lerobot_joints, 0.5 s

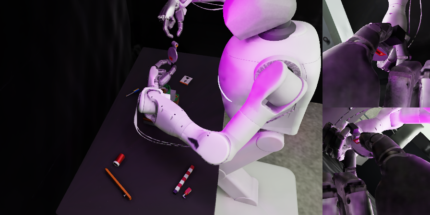R joints 91 -64 18 100 -63 44 11, 397 -126 384, -39 53 -75, -87 -47 11, 17, tips -46 -81 198, -44 -105 197, -28 -77 98, -6 -78 91, 12 -85 82. L joints 44 -32 46 83 -60 44 21, 381 -9 310, -67 -74 12, 73 -68 -11, 14, tips -44 85 193, -44 108 193, -26 79 99, -6 81 93, 13 87 83. Camera 227 890 994, 16 -67 -72, -97 -22 0
{"right_j1.pos": 90.8, "right_j2.pos": -64.4, "right_j3.pos": 17.8, "right_j4.pos": 100.3, "right_j5.pos": -62.7, "right_j6.pos": 44.4, "right_j7.pos": 10.7, "right_grip.pos": 18, "right_thumb_x.pos": -46.1, "right_thumb_y.pos": -80.9, "right_thumb_z.pos": 197.8, "right_index_x.pos": -44.4, "right_index_y.pos": -104.6, "right_index_z.pos": 196.7, "right_middle_x.pos": -28.0, "right_middle_y.pos": -77.1, "right_middle_z.pos": 98.0, "right_ring_x.pos": -6.4, "right_ring_y.pos": -77.6, "right_ring_z.pos": 91.5, "right_little_x.pos": 12.3, "right_little_y.pos": -84.7, "right_little_z.pos": 81.7, "left_j1.pos": 43.7, "left_j2.pos": -31.7, "left_j3.pos": 46.3, "left_j4.pos": 83.3, "left_j5.pos": -60.3, "left_j6.pos": 43.7, "left_j7.pos": 21.1, "left_grip.pos": 15, "left_thumb_x.pos": -43.8, "left_thumb_y.pos": 85.4, "left_thumb_z.pos": 193.0, "left_index_x.pos": -43.9, "left_index_y.pos": 108.0, "left_index_z.pos": 193.3, "left_middle_x.pos": -26.3, "left_middle_y.pos": 79.3, "left_middle_z.pos": 99.1, "left_ring_x.pos": -6.1, "left_ring_y.pos": 81.5, "left_ring_z.pos": 93.5, "left_little_x.pos": 12.8, "left_little_y.pos": 86.6, "left_little_z.pos": 83.1}

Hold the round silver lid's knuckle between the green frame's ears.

{"right_j1.pos": 98.3, "right_j2.pos": -50.5, "right_j3.pos": 19.6, "right_j4.pos": 83.8, "right_j5.pos": -71.1, "right_j6.pos": 52.3, "right_j7.pos": 15.6, "right_grip.pos": 18, "right_thumb_x.pos": -46.1, "right_thumb_y.pos": -80.9, "right_thumb_z.pos": 197.8, "right_index_x.pos": -44.4, "right_index_y.pos": -104.6, "right_index_z.pos": 196.7, "right_middle_x.pos": -28.0, "right_middle_y.pos": -77.1, "right_middle_z.pos": 98.0, "right_ring_x.pos": -6.4, "right_ring_y.pos": -77.6, "right_ring_z.pos": 91.5, "right_little_x.pos": 12.3, "right_little_y.pos": -84.7, "right_little_z.pos": 81.7, "left_j1.pos": 43.7, "left_j2.pos": -31.7, "left_j3.pos": 46.3, "left_j4.pos": 83.3, "left_j5.pos": -60.3, "left_j6.pos": 43.7, "left_j7.pos": 21.1, "left_grip.pos": 0, "left_thumb_x.pos": -43.9, "left_thumb_y.pos": 85.2, "left_thumb_z.pos": 193.1, "left_index_x.pos": -43.9, "left_index_y.pos": 108.0, "left_index_z.pos": 193.3, "left_middle_x.pos": -26.3, "left_middle_y.pos": 79.3, "left_middle_z.pos": 99.1, "left_ring_x.pos": -6.1, "left_ring_y.pos": 81.5, "left_ring_z.pos": 93.5, "left_little_x.pos": 12.8, "left_little_y.pos": 86.6, "left_little_z.pos": 83.1}
